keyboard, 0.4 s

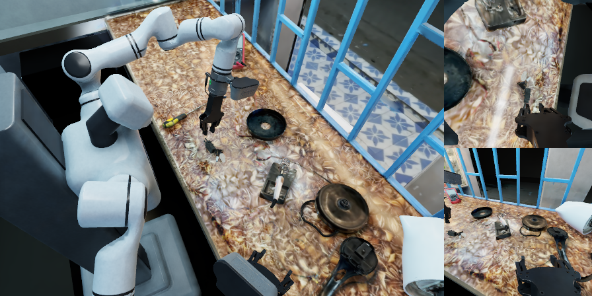R 112 616 149, 53 60 60, 76 -2 -65, 62. L -44 677 588, -20 95 -24, -71 -31 -63, 27. Camera 754, 0 80 60, 100 0 0

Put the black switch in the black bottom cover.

L> d6 f6 w8 k3 e10 x1
